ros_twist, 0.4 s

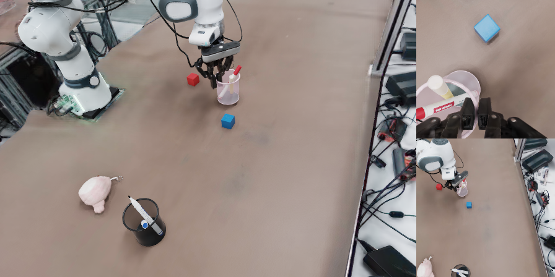R 474 155 93, 1 -3 -100, -68 -73 1, 4. Camera 883 -596 744, -37 57 -74, 90 43 -12

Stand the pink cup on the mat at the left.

twist: {linear: {x: 0.000, y: -0.001, z: -0.003}, angular: {x: 0.00, y: 0.00, z: 0.01}}
gripper: {position: 0.000}
